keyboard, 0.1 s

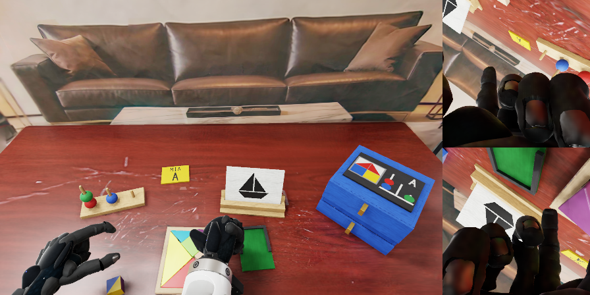R 5 586 269, 8 98 18, -39 20 -90, 48, tips -63 -125 167, -34 -179 167, -30 -151 102, -14 -149 95, -3 -130 70. L -223 486 225, 87 30 39, -42 3 91, 49, tips -39 126 204, -19 178 195, -1 133 118, 2 131 100, 14 126 83. Camera 616, 0 68 73, 100 0 0

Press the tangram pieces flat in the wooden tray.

R> f2 z2 L> z2
